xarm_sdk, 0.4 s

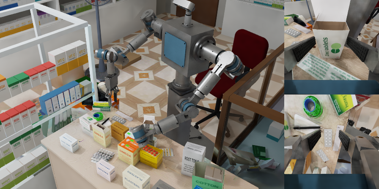R 454 -182 123, 1 0 -100, -92 -38 -1, 50. L 361 119 72, -58 -68 -45, -77 64 2, 83. Camera 1203 1307 1322, -46 -69 -56, -83 55 0
right.set_servo_cartesian([453.5, -182.4, 122.6, -179.6, -0.2, -67.4])
right.set_gripper_position(454)
left.set_servo_cartesian([360.6, 119.3, 71.6, 178.0, -63.2, -128.2])
left.set_gripper_position(760)

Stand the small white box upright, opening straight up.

right.set_servo_cartesian([453.7, -180.1, 123.2, -179.8, -0.3, -67.4])
left.set_servo_cartesian([365.0, 124.2, 79.2, 178.2, -63.3, -128.4])
left.set_gripper_position(768)
